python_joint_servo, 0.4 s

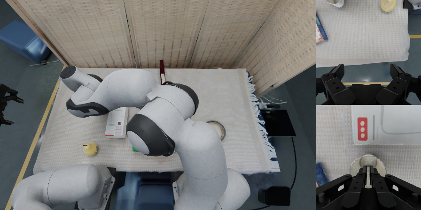R joints 32 41 27 -94 -23 128 110, 398 302 97, 0 -2 -100, -100 -5 0, 6. L joints 16 -38 28 -144 18 109 77, 246 530 333, 0 0 -100, -100 -1 0, 85. Camera 79 -67 884, 40 2 -91, 7 -100 1
right.servo_j([0.553, 0.708, 0.468, -1.644, -0.395, 2.236, 1.912])
right.gripper.move(0.006)
left.servo_j([0.276, -0.658, 0.491, -2.519, 0.308, 1.907, 1.352])
left.gripper.move(0.085)

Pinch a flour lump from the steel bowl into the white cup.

right.servo_j([0.561, 0.756, 0.451, -1.648, -0.412, 2.307, 1.920])
right.gripper.move(0.000)
left.servo_j([0.276, -0.658, 0.491, -2.520, 0.308, 1.907, 1.352])
